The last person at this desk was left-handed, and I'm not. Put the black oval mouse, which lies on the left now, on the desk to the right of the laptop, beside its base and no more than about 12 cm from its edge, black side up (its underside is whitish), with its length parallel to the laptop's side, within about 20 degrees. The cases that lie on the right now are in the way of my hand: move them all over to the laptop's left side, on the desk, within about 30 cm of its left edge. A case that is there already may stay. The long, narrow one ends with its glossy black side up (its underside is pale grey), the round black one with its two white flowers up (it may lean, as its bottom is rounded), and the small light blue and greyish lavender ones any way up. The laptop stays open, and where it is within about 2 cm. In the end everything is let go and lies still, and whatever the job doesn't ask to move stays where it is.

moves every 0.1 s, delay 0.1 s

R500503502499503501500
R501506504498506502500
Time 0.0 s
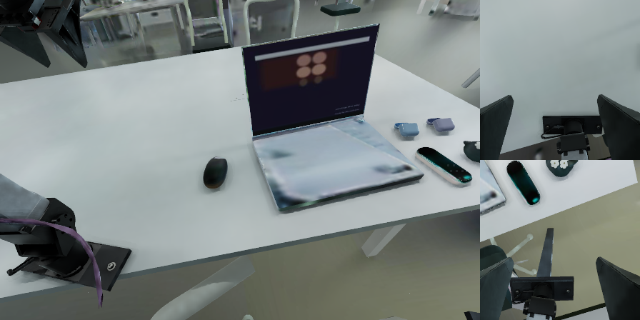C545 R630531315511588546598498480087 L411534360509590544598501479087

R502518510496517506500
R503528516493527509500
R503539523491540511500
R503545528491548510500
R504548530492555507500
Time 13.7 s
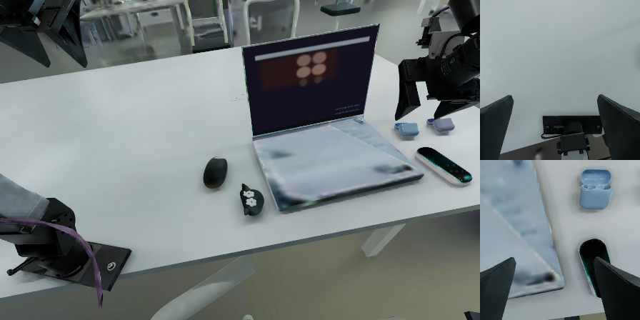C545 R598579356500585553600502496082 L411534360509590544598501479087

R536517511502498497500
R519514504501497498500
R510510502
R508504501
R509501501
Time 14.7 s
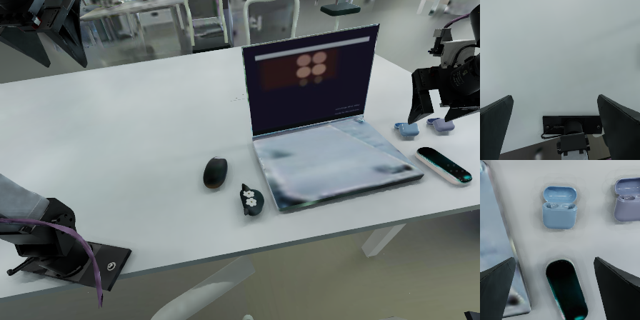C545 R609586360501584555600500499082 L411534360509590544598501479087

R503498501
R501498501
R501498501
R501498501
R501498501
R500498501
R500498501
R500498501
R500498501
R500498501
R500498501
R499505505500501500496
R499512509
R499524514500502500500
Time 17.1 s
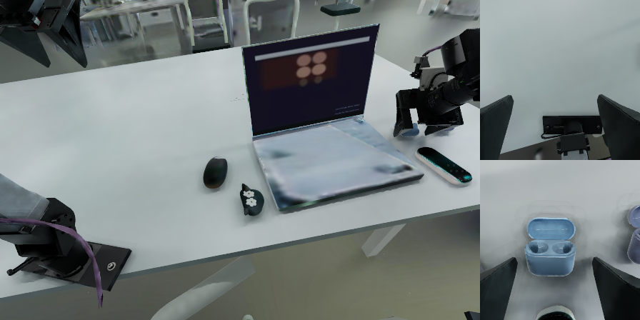C545 R611603368501584555600500497079 L411534360509590544598501479087

R499499505
R499499505
R498499505
R498498503
R498499502
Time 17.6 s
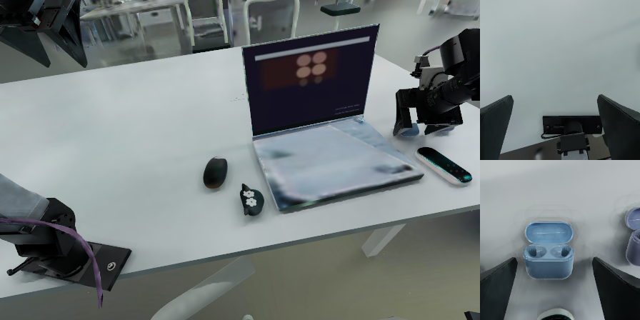C545 R611603369503583555600500495079 L411534360509590544598501479087

hold
hold
hold
hold
R499500500500500500460
R499500500500500500460
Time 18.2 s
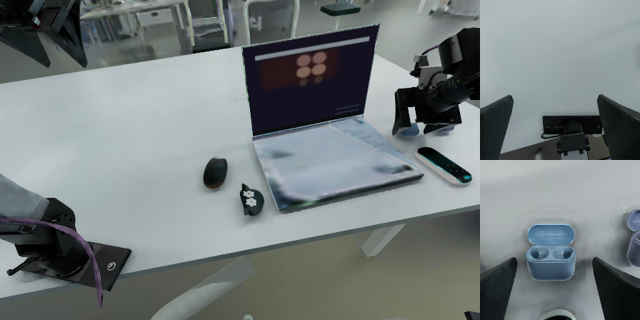C545 R611603370503583555600500495070 L411534360509590544598501479087

R500500500500500500460
R500500500500500500460
R500500499500500500460
R500500500500500500460
hold
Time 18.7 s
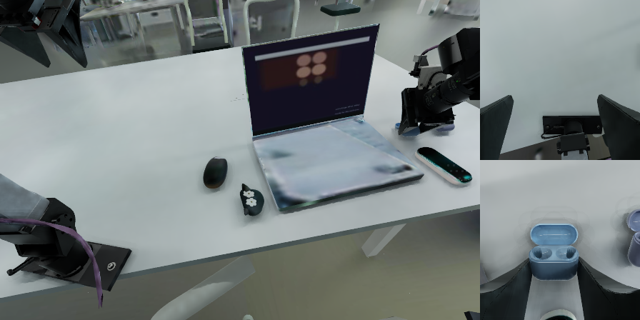C545 R610603370503583555600500495045 L411534360509590544598501479087

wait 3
R500489500
R500479500
R500459500
R500442502
R492436501505497500490
R484433500508495500490
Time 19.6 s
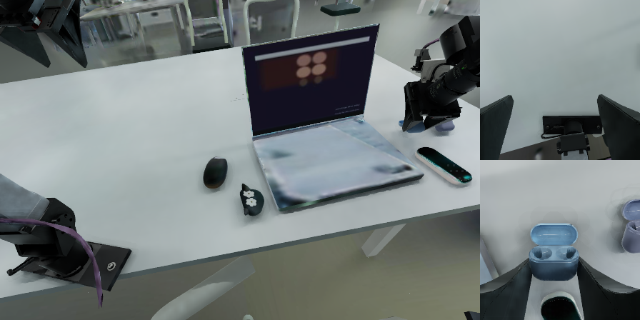C545 R610596368503587550600500495045 L411534360509590544598501479087

R463443489507488500490
R447454479505482500490
R431461470504477501490
R424467462502474500490
R421475456501472500490
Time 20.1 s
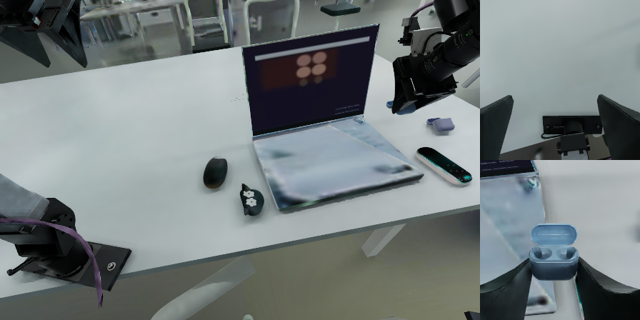C545 R591579364493584554599499513045 L411534360509590544598501479087

R421481454500471500490
R423486453499472500490
R424488453499472500490
R425490455500472501490
R425489457501472502490
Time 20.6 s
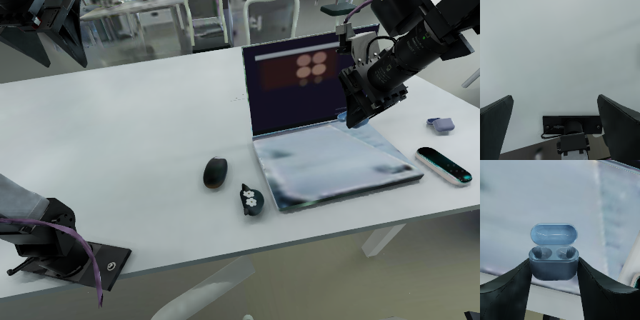C545 R555575348474585546587499550045 L411534360509590544598501479087

R424490460502472502490
R422494462501472502490
R422504461500472500490
R424512460499472499490
R424515460499472499490
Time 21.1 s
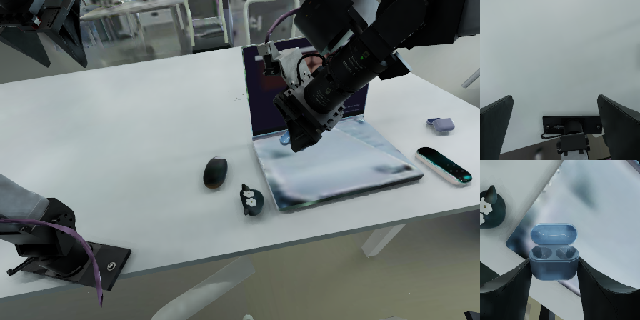C545 R520574332457583535562499578045 L411534360509590544598501479087

R424514461499472500490
R424517462499471500490
R424520461500471501490
R428525462500472501490
R432529463499473500490
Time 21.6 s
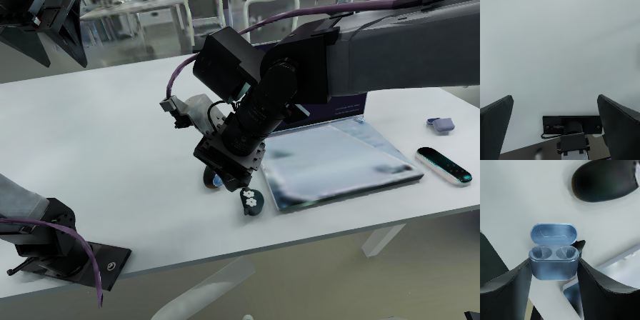C545 R485582317447583517531499595045 L411534360509590544598501479087

R448534471499477500490
R461537479500482501490
R481532489500488501490
R490524496500493502490
R498517498500495501490
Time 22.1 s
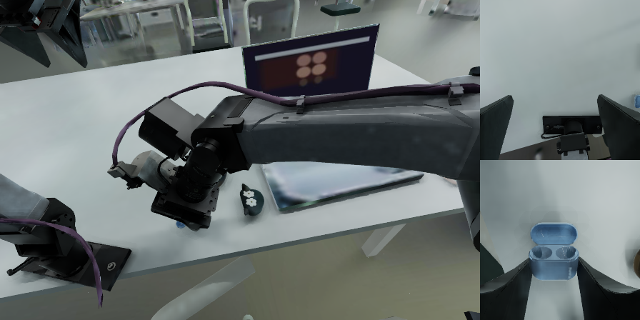C545 R466598307445583505509500600045 L411534360509590544598501479087

R504519496498496499490
R507519495498496497490
R507516496498497498490
R506514496498497498490
R507512496498497497490
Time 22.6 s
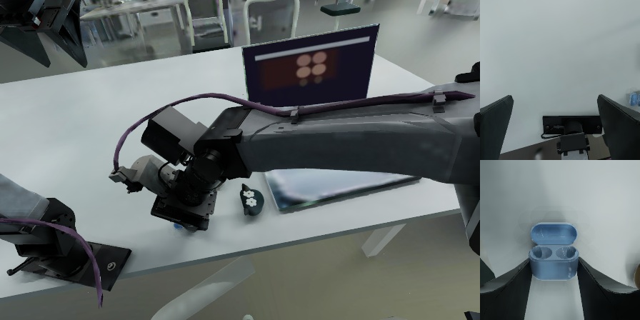C545 R465601308443582505507499600045 L411534360509590544598501479087

R506509496498497498490
R506509496498497498490
R506509496498497498490
R505507497498497498490
R503504499
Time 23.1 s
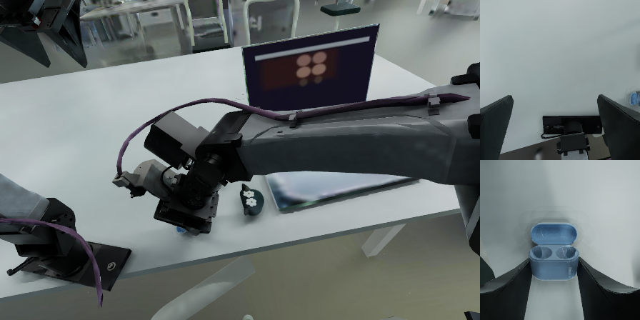C545 R466602307444583504506500600045 L411534360509590544598501479087

R503503500
R503503500
R502503500
R502503500
R502503500
R502502500
R501502500
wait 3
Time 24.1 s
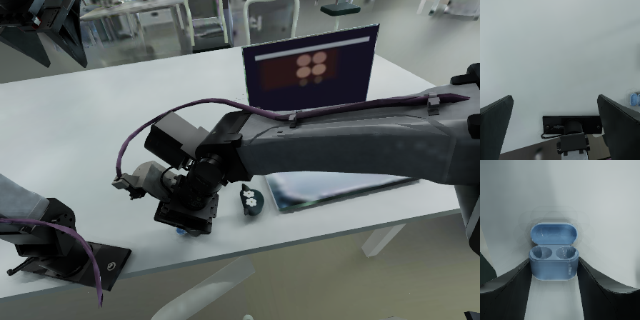C545 R466602306444583502503500600045 L411534360509590544598501479087

hold
hold
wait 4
R500502500500501500540
R501502500500501500540
R501501500500501500536
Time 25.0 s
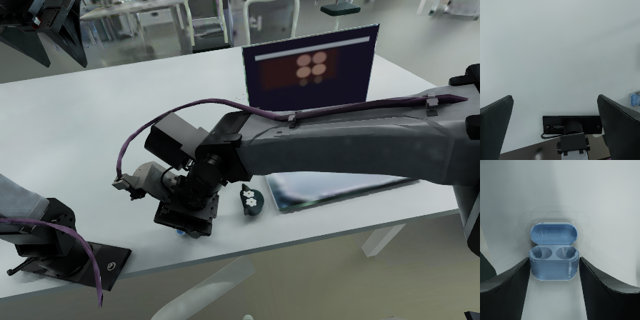C545 R466603306444583501503501600067 L411534360509590544598501479087

R501498501501501500505
R501498501
R501498501
R501498501
hold
R502495500
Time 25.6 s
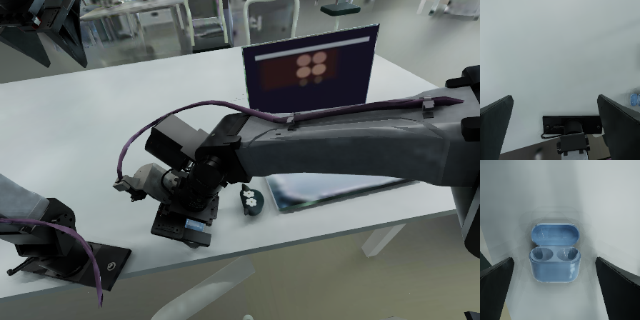C545 R466603306445583501503501600086 L411534360509590544598501479087

R502491500
R505472500
R508452500
R505437502501501502500
R496423507503502507500
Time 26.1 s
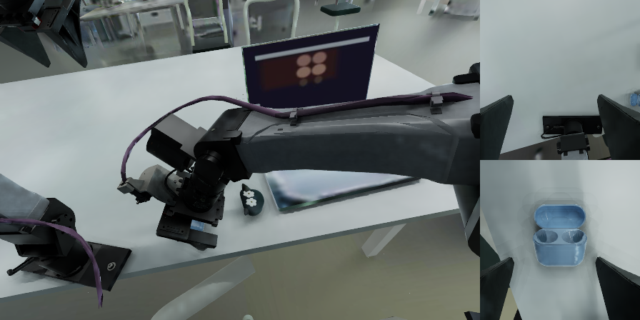C545 R471603304452588499504503600086 L411534360509590544598501479087

R490425515507511510500
R491440518509519508500
R498458522510531504500
R498462527512541504500
R499468529515548506500
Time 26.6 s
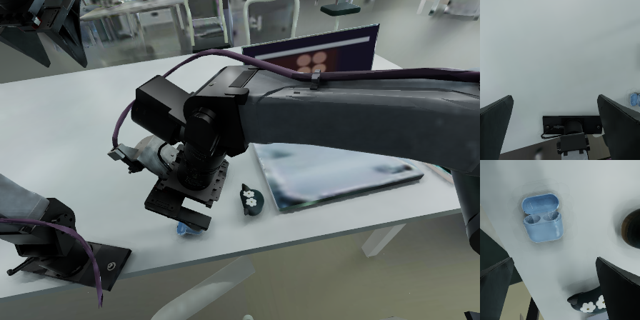C545 R473590309455588514525498597086 L411534360509590544598501479087

R498475528517552508500
R500485528519554511500
R500488531521554514500
R503491531523553518500
R506496531524552519500
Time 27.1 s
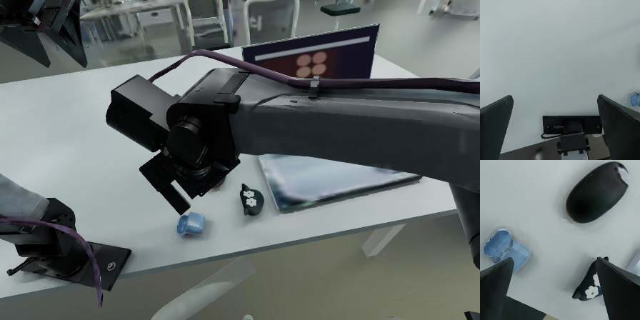C545 R474585319471578556578485561086 L411534360509590544598501479087

R508499527524546519500
R505498524524539520500
R504500517519528516500
R503502510515519511500
R501502505510511507500
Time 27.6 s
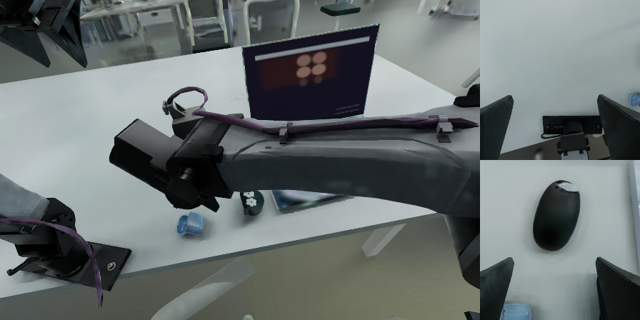C545 R477589328493556582599493513086 L411534360509590544598501479087

R498502501507506504500
R496499499504503503500
R495497498503501502500
R494496497503500502500
R495495497503500501500
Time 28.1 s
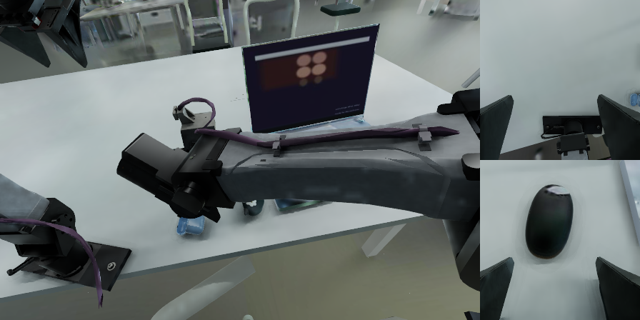C545 R478592330498552585600496505086 L411534360509590544598501479087

R495494497
R494492497503500502500
R494493497
R494493497
R496494499
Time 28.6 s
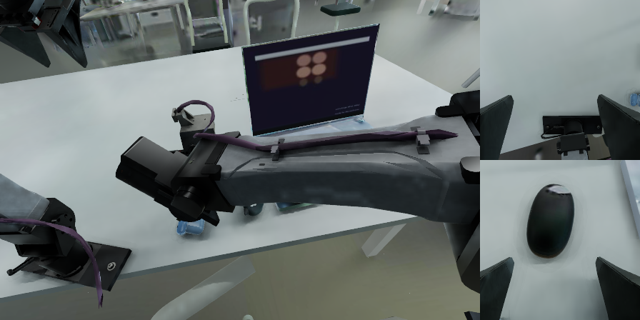C545 R477592329497551586600497505086 L411534360509590544598501479087

R497495501
R498496502
R498496502
R498496502
R498497501
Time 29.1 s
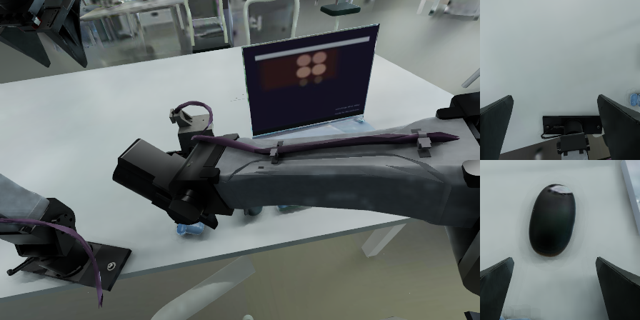C545 R477592329497550587600497505086 L411534360509590544598501479087

R499498501
hold
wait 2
R500505507
R500510513
R500518522499499498500
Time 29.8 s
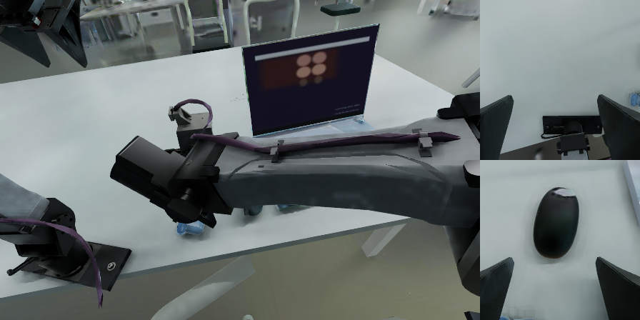C545 R475591329496549587600499505086 L411534360509590544598501479087

R501523530498498497500
R503524533498498496500
R503523530498498496500
R501518522498497497500
R499513516498497497500
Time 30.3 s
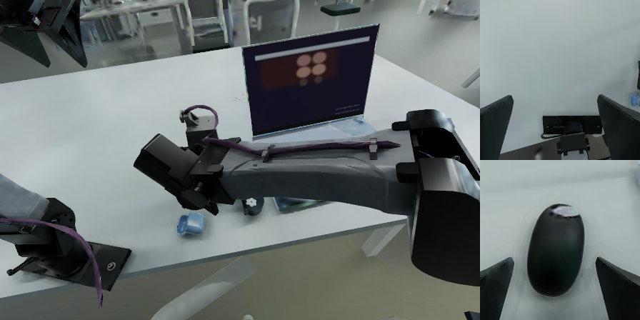C545 R475600340497549587600500503086 L411534360509590544598501479087

R499507510498497497500
R500504507499497498500
R502503504498497497500
R503504503498498497500
R505505503498498497500
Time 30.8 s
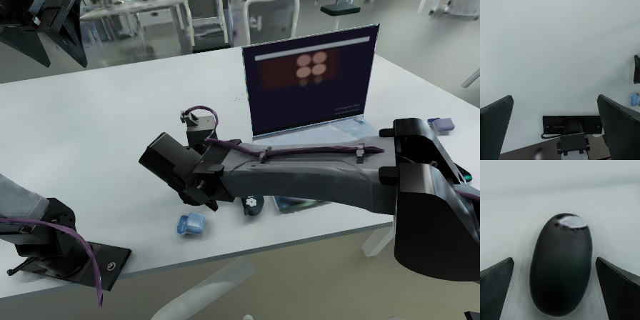C545 R474602343495548587600500505086 L411534360509590544598501479087

R505504503498499497500
R505505502498499497500
R505505502498499497500
R504504502498499497500
R503503501498499498500
R501502500
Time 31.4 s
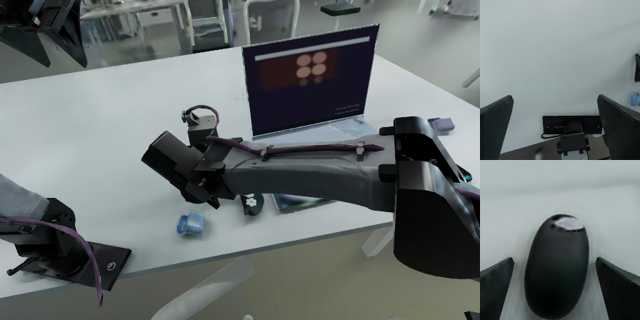C545 R475602344496550587600498506086 L411534360509590544598501479087

hold
hold
R500501500500499499460
R500501500500499499460
R501501499500500499460
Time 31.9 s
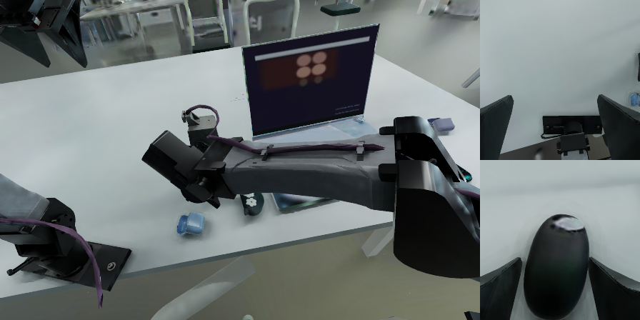C545 R475602344496550586600498506065 L411534360509590544598501479087

R501501500500500500460
R501501500500500500460
R501501499500500500460
hold
hold
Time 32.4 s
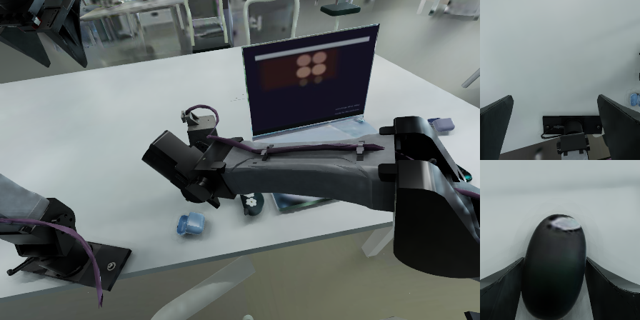C545 R475602344495550587600498507061 L411534360509590544598501479087

R501502499
R501501499
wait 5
R502491498
R504482497
R506462496
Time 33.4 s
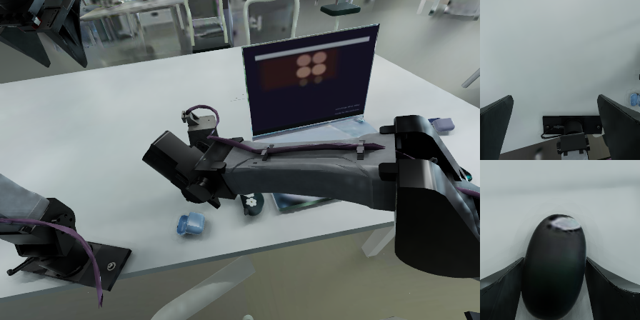C545 R475602344496550586600497506061 L411534360509590544598501479087

R506443495
R508434499501500505490
R509425504503501509490
R526429511501501509490
R544439518499501508490
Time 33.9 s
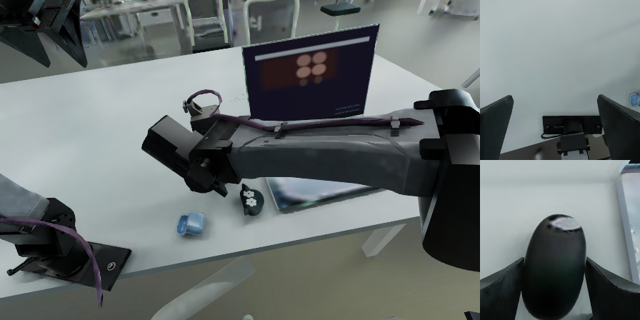C545 R483594341499556583599490508061 L411534360509590544598501479087

R561451524497500508490
R570458527495498507490
R573462525495496507490
R570464524497493507490
R568467522499491507490
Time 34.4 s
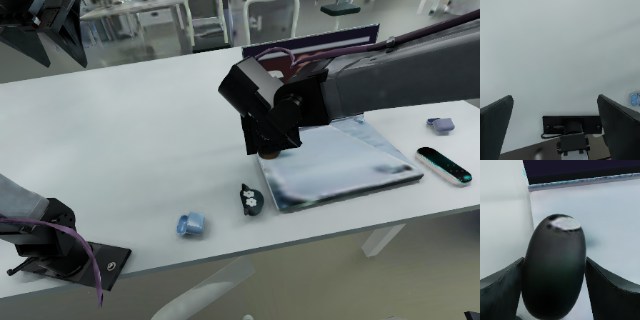C545 R514586349499565576600494506061 L411534360509590544598501479087

R568470521500490507490
R568474522502489507490
R568477523503488507490
R567480523505487506490
R566481524508486506490
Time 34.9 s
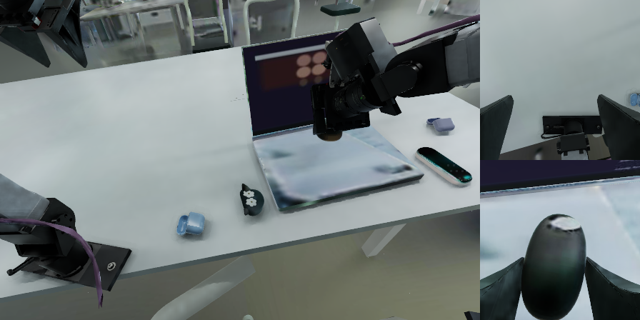C545 R550585358491569572599502510061 L411534360509590544598501479087

R565483524510485505490
R566485525512484504490
R566487526514484502490
R565489526516483501490
R559494525516484500490
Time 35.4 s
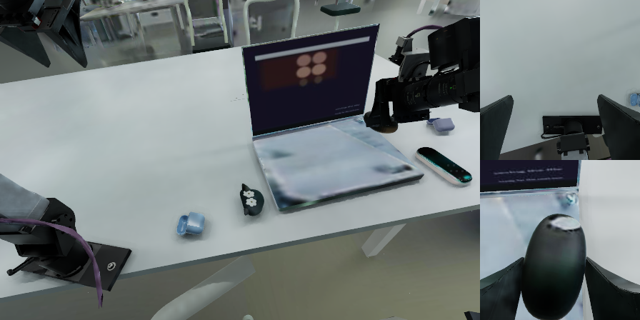C545 R586589366483563575598506517061 L411534360509590544598501479087

R555504524515484498490
R537519518511486498490
R523526514509487498490
R507522510507490499490
R498516509506492499490
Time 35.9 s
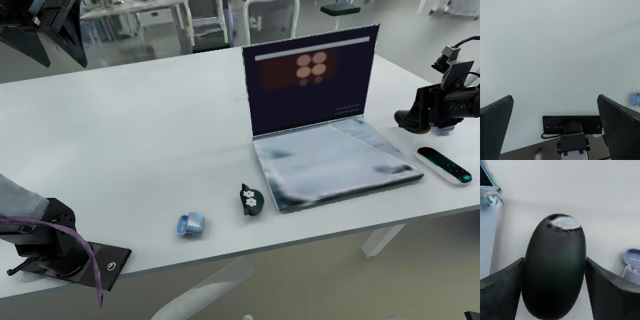C545 R609597372475553581596503527061 L411534360509590544598501479087

R495509509505495499490
R497506510504497499490
R498500511504497499490
R499499510504498499490
R499499509503498500490
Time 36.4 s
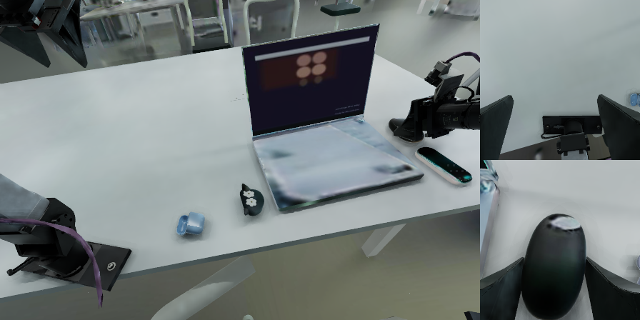C545 R608602372472551581595502532061 L411534360509590544598501479087

R499499508
R499499508
R499499507
R499498508
R499499507
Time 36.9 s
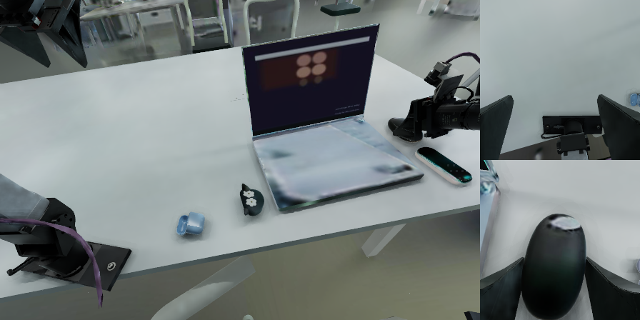C545 R608603373471550581594501533061 L411534360509590544598501479087

R500498506
R500498504
R500498503
R500498502
R500498502
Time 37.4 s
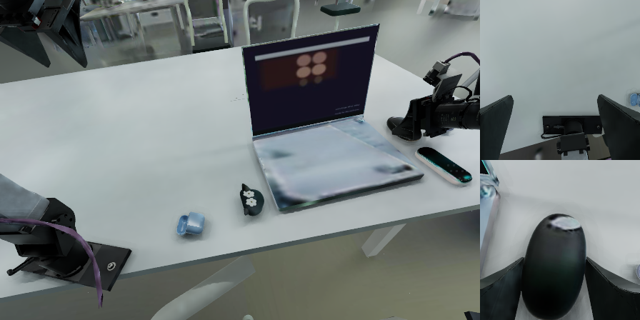C545 R608603374470550582594501534061 L411534360509590544598501479087

R501498501
R501499501
R501498501
hold
R501498501
R501498501
R501498501
hold
R501498501501501499521
R501499501501501499521
R501499501501500500519
hold
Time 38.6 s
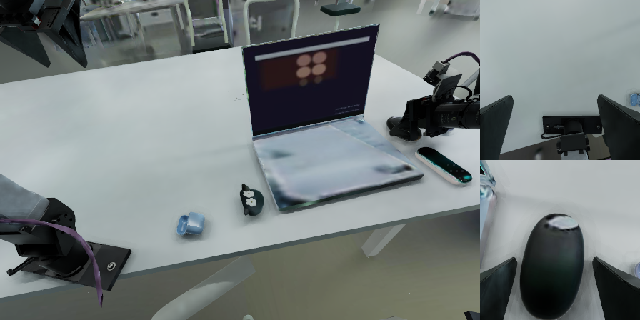C545 R608603374471550582594501533080 L411534360509590544598501479087

R499498500
R498499500
R498499500
R499495499
R499492497
R500473493
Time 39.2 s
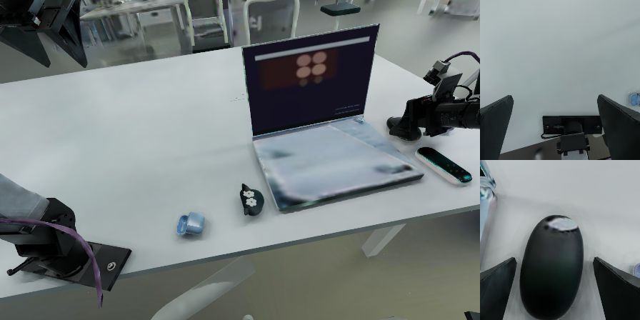C545 R608602374471550582594501533081 L411534360509590544598501479087

R502454488
R507438489502501499500
R510430494505501498500
R521439497500505497500
R530452496494508496500
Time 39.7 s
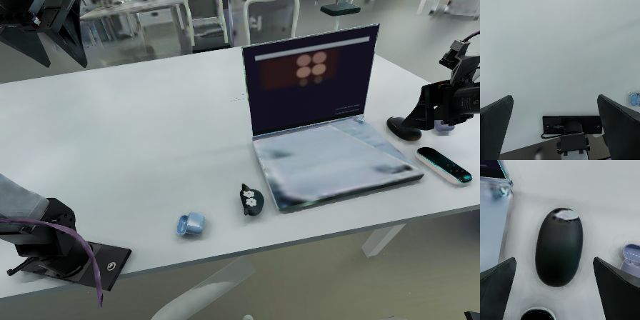C545 R610590368471556578595505532081 L411534360509590544598501479087

R545465495487513493500
R555472494483516490500
R557480497483516489500
R556495497482515489500
R542511496485511491500
